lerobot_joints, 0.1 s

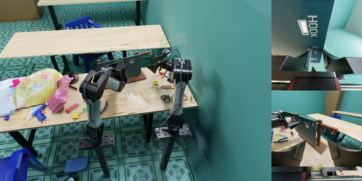R joints -14 115 52 88 -66 23, 454 -174 203, 57 81 17, 82 -58 0, 87. L joints -33 100 48 51 -45 -90, 456 44 230, 98 20 -1, 1 0 100, 43. Camera -539 74 974, 69 -10 -72, -14 -99 0
{"right_j1.pos": -13.6, "right_j2.pos": 115.1, "right_j3.pos": 52.4, "right_j4.pos": 87.9, "right_j5.pos": -66.4, "right_j6.pos": 23.3, "right_grip.pos": 100, "left_j1.pos": -33.2, "left_j2.pos": 100.0, "left_j3.pos": 48.2, "left_j4.pos": 50.9, "left_j5.pos": -45.1, "left_j6.pos": -90.2, "left_grip.pos": 49}

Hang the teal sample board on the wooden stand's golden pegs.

{"right_j1.pos": -13.6, "right_j2.pos": 115.5, "right_j3.pos": 53.0, "right_j4.pos": 88.3, "right_j5.pos": -66.3, "right_j6.pos": 23.9, "right_grip.pos": 100, "left_j1.pos": -33.3, "left_j2.pos": 100.3, "left_j3.pos": 48.3, "left_j4.pos": 51.5, "left_j5.pos": -45.3, "left_j6.pos": -90.1, "left_grip.pos": 34}
